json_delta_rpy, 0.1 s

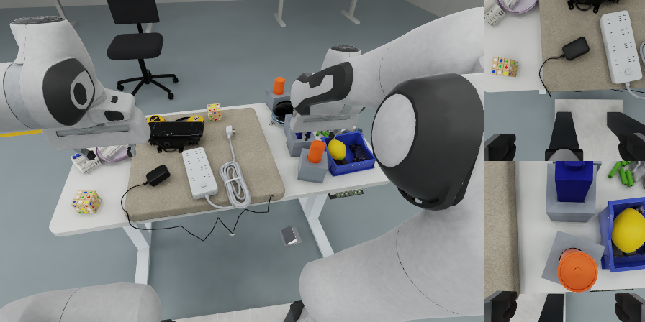R 466 -327 199, 1 0 -100, -1 -100 0, 78. L 328 250 323, 2 0 -100, 2 -100 0, 78. Camera -119 -2 728, 69 -8 -72, -12 -99 0

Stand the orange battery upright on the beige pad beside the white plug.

{"right": {"position": {"x": 2.0, "y": -1.1, "z": -1.9}, "rotation": {"roll": 0.0, "pitch": 0.1, "yaw": 0.0}}}
